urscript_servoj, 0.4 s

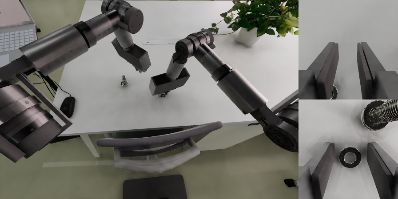R joints 155 -107 -116 -34 15 89 11, 571 -32 14, 16 5 -99, 30 -96 0, 28. L joints -145 -101 145 -47 -39 74 1, 668 79 86, 19 -24 -95, -73 -68 2, 15. Camera 207 97 560, 52 -9 -85, -10 -99 5
servoj([2.7031, -1.8728, -2.0312, -0.5869, 0.2602, 1.5467, 0.2002]) # right
rq_move(166) # right
servoj([-2.5347, -1.7685, 2.5331, -0.8142, -0.6874, 1.2919, 0.0113]) # left
rq_move(207) # left

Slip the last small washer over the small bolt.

servoj([2.6917, -1.8679, -2.0376, -0.6062, 0.2631, 1.5447, 0.1886]) # right
rq_move(210) # right
